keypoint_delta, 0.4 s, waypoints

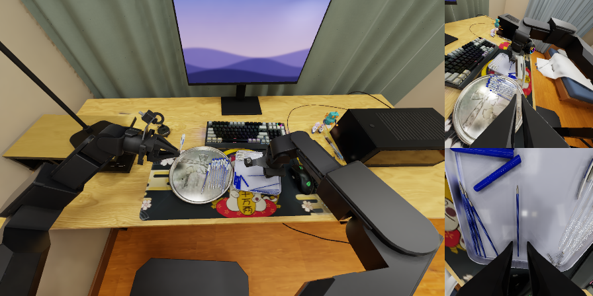R 182 576 289, -1 100 1, 0 -1 100, 23. L -140 396 267, 93 38 -3, 12 -37 -92, 7. Base. Camera 594, 0 81 58, 100 0 0

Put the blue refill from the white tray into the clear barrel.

R500500500499500521499500478 L500500500499502506501497493 B500500500
